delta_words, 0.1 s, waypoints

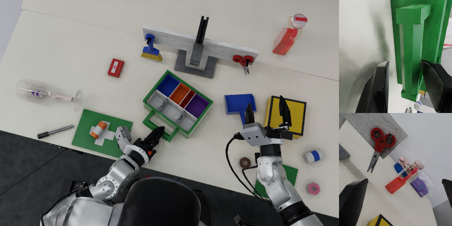R 238 781 229, -2 0 100, 71 -71 2, 80. L -27 908 182, 56 42 72, 29 -91 31, 34. Camera 940, 0 97 26, 100 0 0

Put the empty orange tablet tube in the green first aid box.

R right 0 tipaway 0 open 2 L left 25 up 19 near 20 tipaway 1 ccw 1 open 1
